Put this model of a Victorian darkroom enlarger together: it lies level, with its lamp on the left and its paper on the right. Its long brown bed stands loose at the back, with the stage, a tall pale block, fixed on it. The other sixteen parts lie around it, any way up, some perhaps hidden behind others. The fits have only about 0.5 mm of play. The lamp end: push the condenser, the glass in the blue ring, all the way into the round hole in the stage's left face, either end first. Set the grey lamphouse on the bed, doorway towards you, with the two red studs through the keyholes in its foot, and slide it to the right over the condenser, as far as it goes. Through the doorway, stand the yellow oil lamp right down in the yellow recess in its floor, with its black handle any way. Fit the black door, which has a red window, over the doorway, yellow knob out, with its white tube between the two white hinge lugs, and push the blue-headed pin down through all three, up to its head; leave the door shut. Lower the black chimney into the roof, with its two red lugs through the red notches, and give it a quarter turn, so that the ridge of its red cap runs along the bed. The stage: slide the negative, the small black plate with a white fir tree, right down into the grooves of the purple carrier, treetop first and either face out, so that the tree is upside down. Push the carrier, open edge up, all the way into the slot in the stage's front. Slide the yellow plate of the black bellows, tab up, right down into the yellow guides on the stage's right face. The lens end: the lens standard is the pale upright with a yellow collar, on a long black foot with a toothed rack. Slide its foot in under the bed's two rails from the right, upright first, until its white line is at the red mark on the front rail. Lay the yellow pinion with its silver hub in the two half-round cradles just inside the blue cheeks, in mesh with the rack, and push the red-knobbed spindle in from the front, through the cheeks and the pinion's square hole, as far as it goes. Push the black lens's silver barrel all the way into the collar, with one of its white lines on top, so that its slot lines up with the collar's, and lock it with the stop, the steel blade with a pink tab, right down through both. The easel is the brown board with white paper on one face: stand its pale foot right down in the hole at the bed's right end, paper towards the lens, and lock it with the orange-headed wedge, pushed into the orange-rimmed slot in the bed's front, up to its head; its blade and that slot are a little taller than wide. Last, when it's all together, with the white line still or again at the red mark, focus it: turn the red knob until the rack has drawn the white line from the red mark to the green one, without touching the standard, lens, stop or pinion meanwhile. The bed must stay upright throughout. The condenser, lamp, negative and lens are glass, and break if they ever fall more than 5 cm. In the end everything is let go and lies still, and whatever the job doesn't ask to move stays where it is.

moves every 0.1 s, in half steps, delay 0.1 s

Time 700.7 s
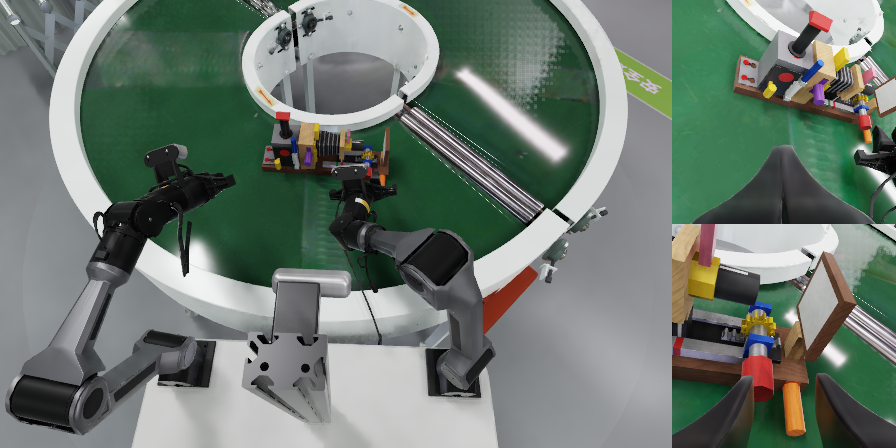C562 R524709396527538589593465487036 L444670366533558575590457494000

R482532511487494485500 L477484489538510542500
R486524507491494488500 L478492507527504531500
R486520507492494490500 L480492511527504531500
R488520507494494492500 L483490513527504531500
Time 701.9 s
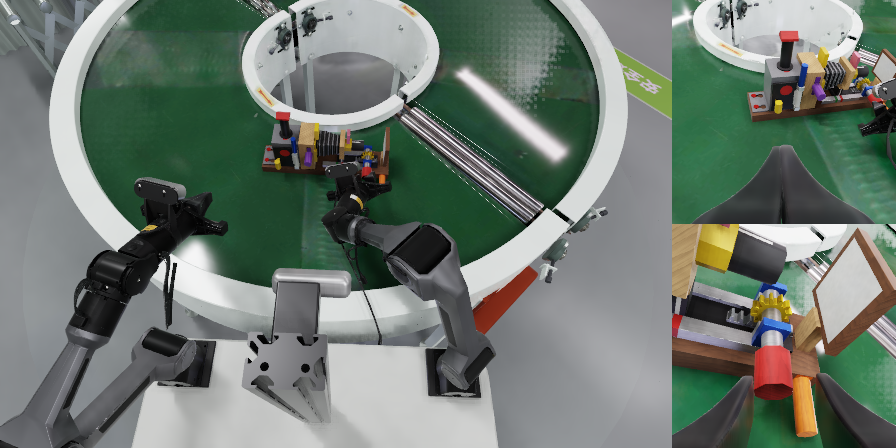C562 R523715400532542585589456489036 L442664353531543585595490470000

R490512506496490496500 L489498531513498515500
R488510505496490498500 L490498535511496512500
R486508503496490498500 L492500538509496512500
R484506503498490498500 L492500538506494510500
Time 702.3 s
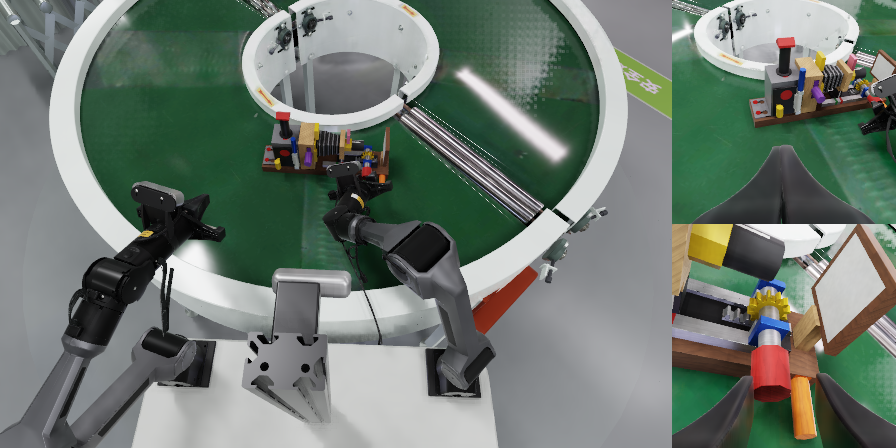C562 R524716401532543584589455489036 L442662351531540586595494468000

R484506503498490498500 L492500538506494510500
R486506501498490498500 L492500538506494510500
R488506501498490498500 L494498534508496508500
R492504500498494496500 L497496526506498504500
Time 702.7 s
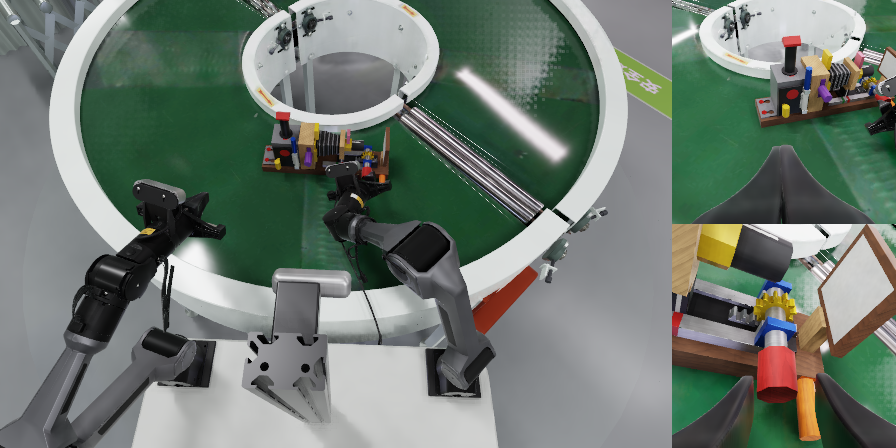C562 R523716401530543585589456491036 L441663353529541587595497469000

R496504498 L499494516
L500498508
L502496502
L502496500
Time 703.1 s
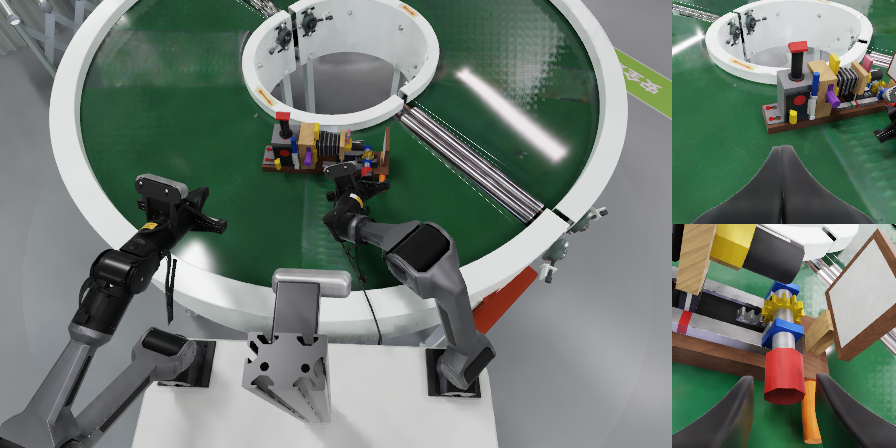C562 R522717401529543585589454493036 L440663355528539588595500470000

hold
hold
R504506508
R509510516
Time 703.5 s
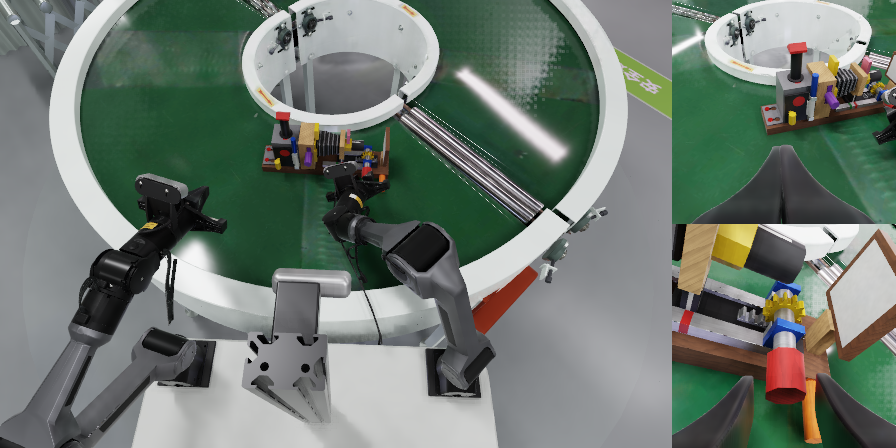C562 R522717401529543585589454493036 L441663355528539588595499470000

R509510518
R509504522
R505500524
R505498524
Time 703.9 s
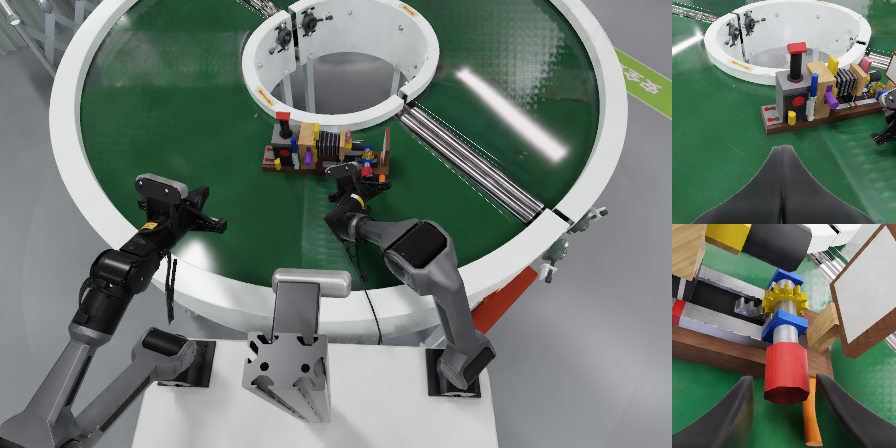C562 R523720403530544585588452494036 L441663355528539588595499470000

R503498520
R503498520
R503498522
R503496520
